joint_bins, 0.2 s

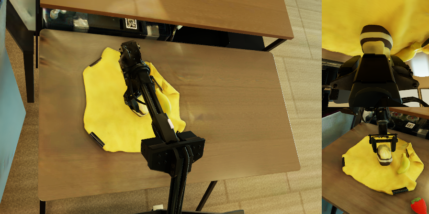R joints 7 48 -30 -19 108 -29, 366 -9 53, -56 -38 -74, 58 -82 -2, 51. Camera 150 249 721, 26 -41 -88, -12 -91 39

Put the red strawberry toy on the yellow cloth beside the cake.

120 91 170 126 105 111 255
